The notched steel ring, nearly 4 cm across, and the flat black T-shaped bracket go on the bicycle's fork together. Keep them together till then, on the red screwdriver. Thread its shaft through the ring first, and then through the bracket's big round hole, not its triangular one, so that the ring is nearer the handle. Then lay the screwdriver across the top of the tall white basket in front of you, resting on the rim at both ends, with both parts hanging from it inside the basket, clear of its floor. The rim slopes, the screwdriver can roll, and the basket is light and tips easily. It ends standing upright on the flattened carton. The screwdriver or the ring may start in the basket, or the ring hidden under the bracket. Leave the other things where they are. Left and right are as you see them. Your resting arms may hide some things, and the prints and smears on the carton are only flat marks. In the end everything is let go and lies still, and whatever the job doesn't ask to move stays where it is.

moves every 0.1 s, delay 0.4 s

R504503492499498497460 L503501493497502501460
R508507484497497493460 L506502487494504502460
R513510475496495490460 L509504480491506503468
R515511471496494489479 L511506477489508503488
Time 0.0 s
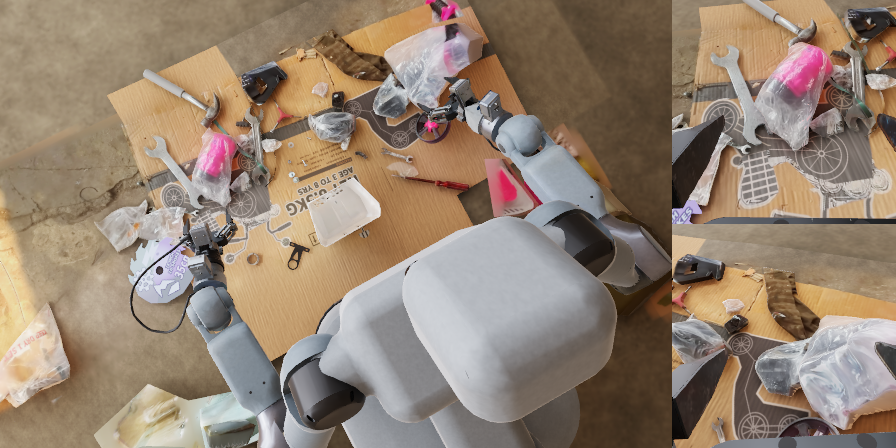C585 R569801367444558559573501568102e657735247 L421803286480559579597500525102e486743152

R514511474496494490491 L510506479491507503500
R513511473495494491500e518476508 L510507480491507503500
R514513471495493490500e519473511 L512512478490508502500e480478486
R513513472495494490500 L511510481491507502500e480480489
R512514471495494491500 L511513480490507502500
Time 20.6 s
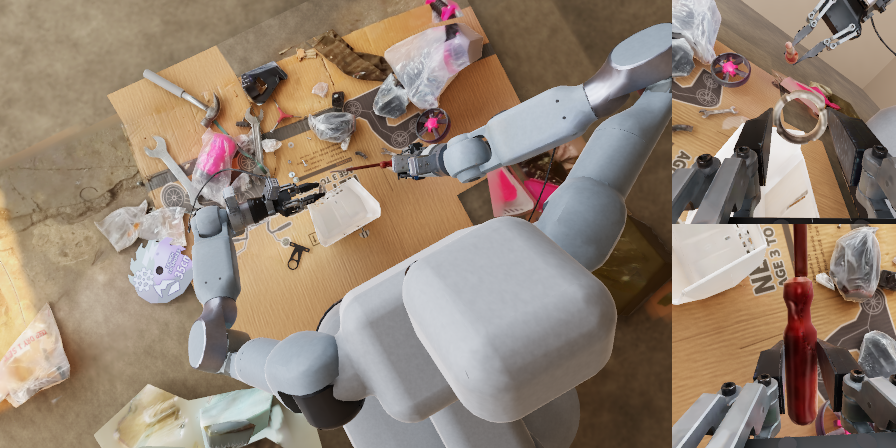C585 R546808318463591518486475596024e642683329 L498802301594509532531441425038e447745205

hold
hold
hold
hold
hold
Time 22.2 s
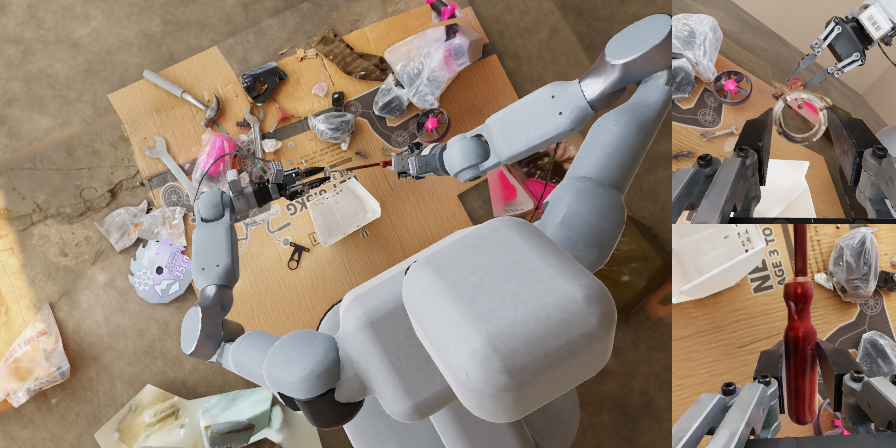C585 R546807318463591518486475596024e638680332 L503796311594508532530441425038e444743211

L520502501
L517502504
Re487492507 L516500503501501499528
Re486491507 L510500500501501499528
L495499498500500499522
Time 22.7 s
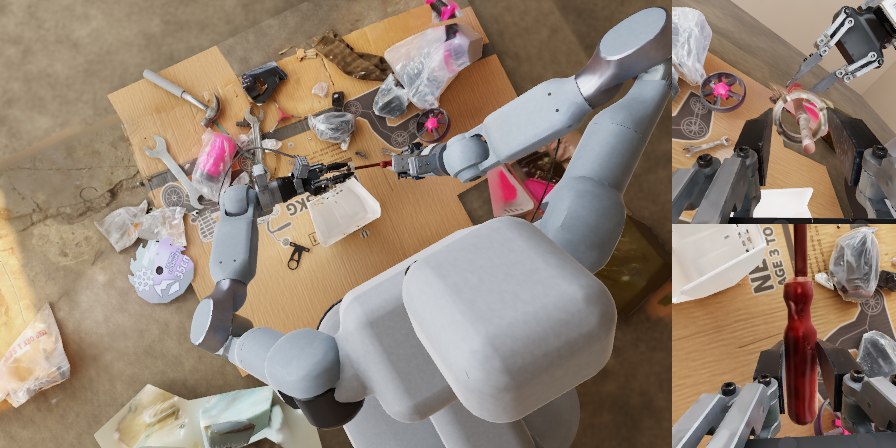C585 R546808318463591518486475596024e635678334 L517799314595508531530441425038e448745214

L485497496499500500506
L473495495e484488497
Re488493505 L466492494e481485497
Re487493506 L467494493
L469494490498499505491
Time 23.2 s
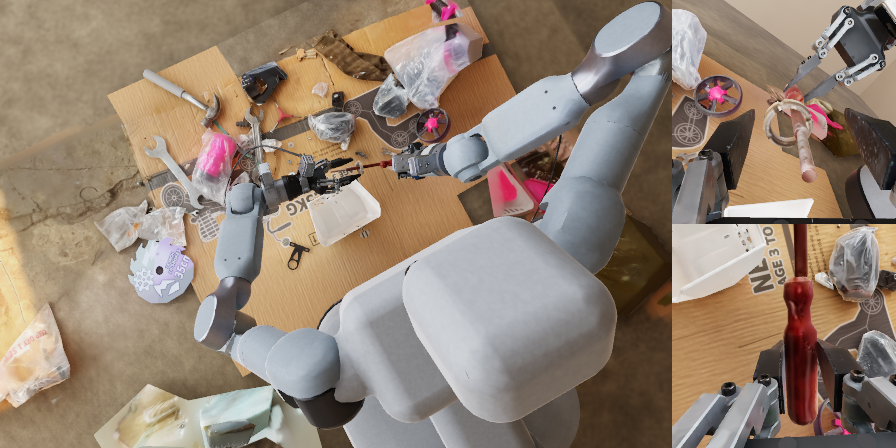C585 R546808318463591518486475596024e632676335 L520799314595507530528441424064e448746215

L470491487497497508491
L471487485498498509493
L488491490499500505500
Re490495504 L491493486499499506500
Re490495504 L486493477497498510500
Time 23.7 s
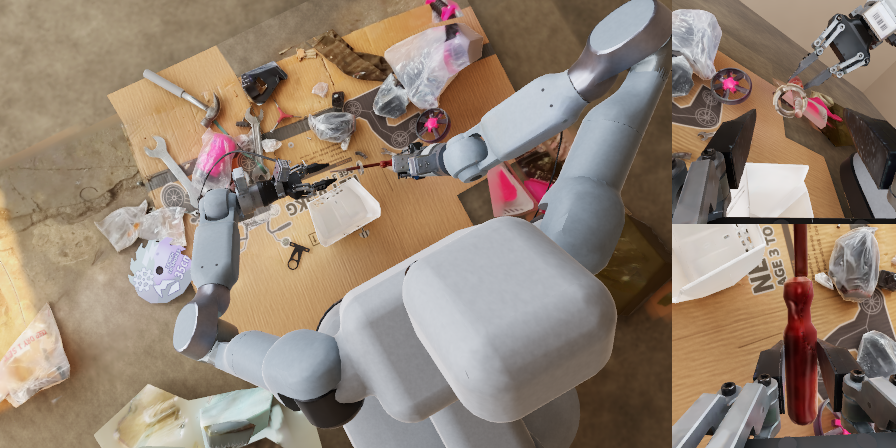C585 R546808318463591518486475596024e630674336 L503796310594512532533440427059e440739210

L479492470496497512500
L492492482499499506500
L497498480498500505500
L492504473496498509500
L486505466496497512500
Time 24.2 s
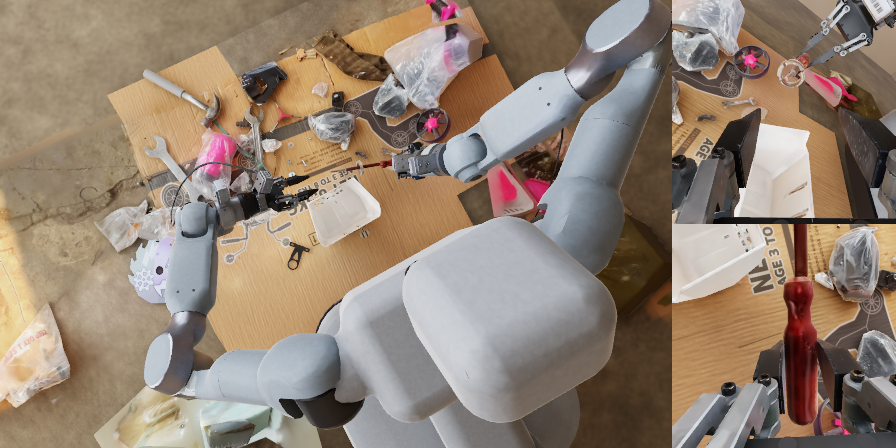C585 R546808318463591518486475596024e628673337 L491792301589529536546443432055e431727197

Re493497503 L496501479498499506500
Re493496503 L500506480498500506500
L495514474497498510500
L492517467495497511500
L499509479497499506500
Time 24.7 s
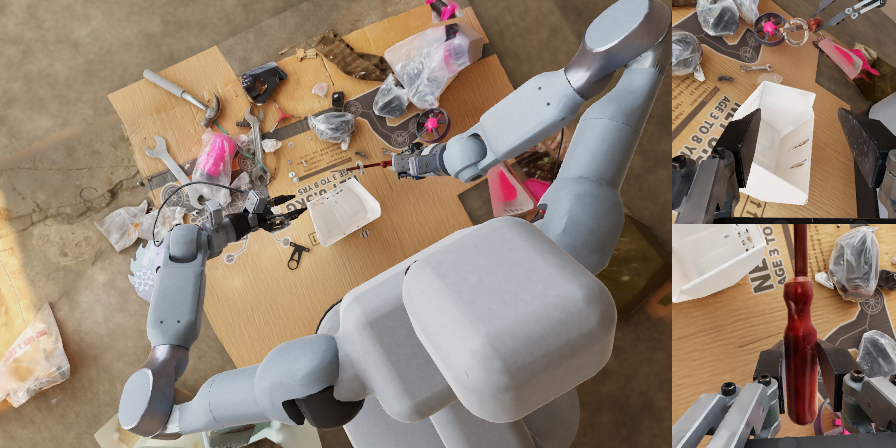C585 R547808318463591518486475596024e627672337 L484793289582544537557448437055e426714183

L501512481498499506500
L497521478497498509500
L497525470495498510500
L501514482497499506500
L502516483497499506500
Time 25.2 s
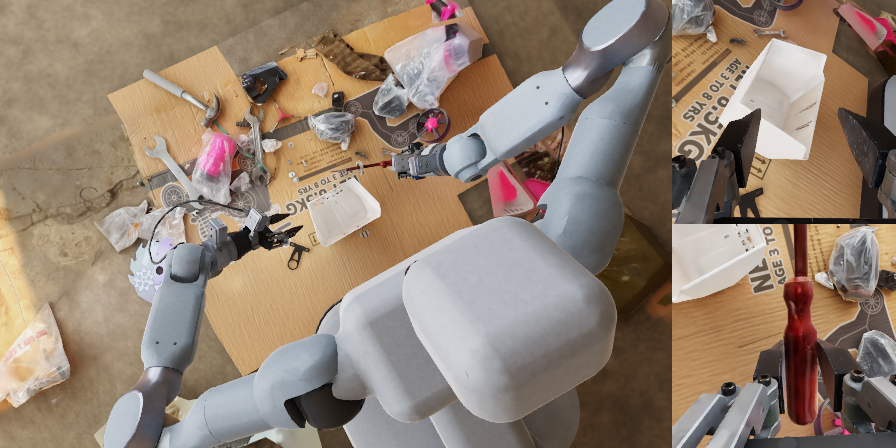C585 R547808318463591518486475596024e626672338 L480799279572558538567455442055e424705175

L498524482497497510500
L499529475495497511500
Re495498502 L503517483497499506500
Re495498502 L503518486497499505500
L499527485497497509500
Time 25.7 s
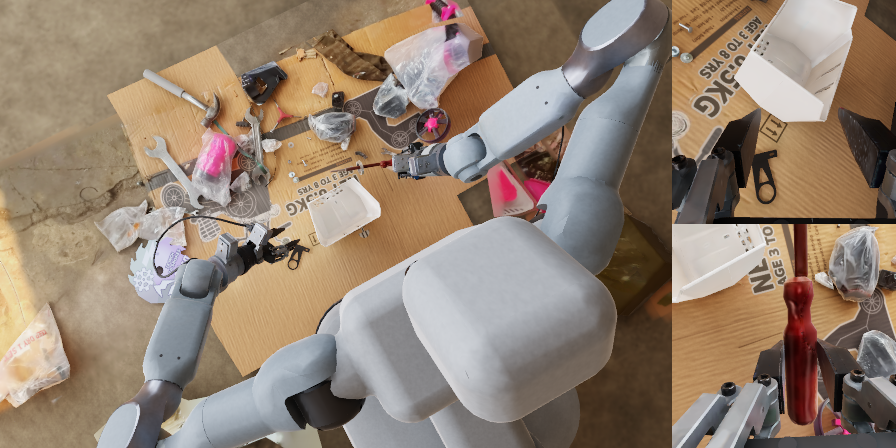C585 R547808318463591518486475596024e625671338 L477810270560571538577464447055e424700171

L502532481496497510500
L507519486497499505500
L506519490497499506500
L501529490497497510500
L506533486496497510500
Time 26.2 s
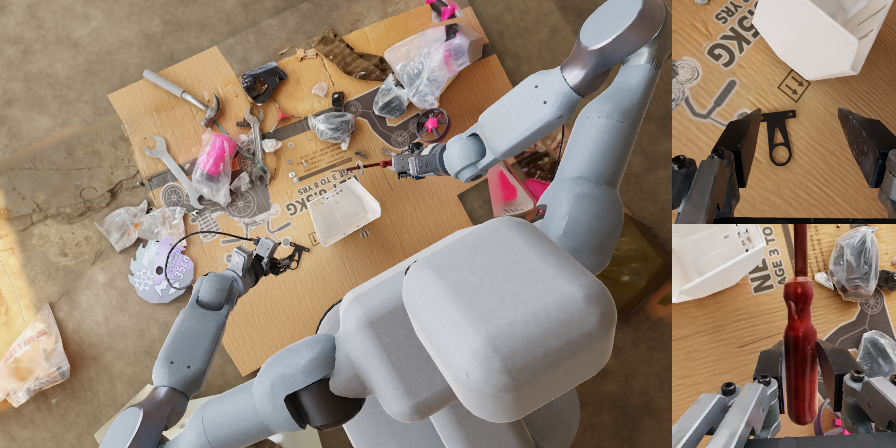C585 R546808318463591518486475596024e625671338 L474823261544582536585475454055e425699170

L506521489497499505500
L505520494498499505500e509518497
L499526495498497508500e512523498
L505525494497497507500
L501521495497498506500
